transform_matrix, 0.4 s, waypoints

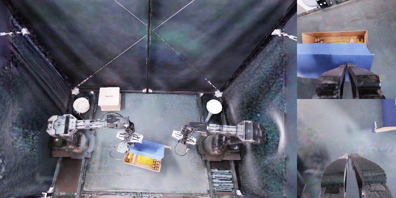R -5 -224 98, -30 13 -95, 37 93 1, 0. L -39 85 211, -37 -9 -92, 22 96 -18, 0. Camera -224 7 1250, 43 -1 -90, 1 -100 2
right matrix: -0.880 0.367 -0.300 -0.005 0.344 0.930 0.128 -0.224 0.326 0.009 -0.945 0.098; gripper: 0.000
left matrix: -0.902 0.221 -0.371 -0.039 0.270 0.959 -0.085 0.085 0.337 -0.177 -0.925 0.211; gripper: 0.000

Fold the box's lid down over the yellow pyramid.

right matrix: -0.879 0.359 -0.314 -0.009 0.338 0.934 0.120 -0.222 0.336 -0.001 -0.942 0.097
left matrix: -0.889 0.237 -0.392 -0.080 0.282 0.957 -0.061 0.099 0.361 -0.165 -0.918 0.173
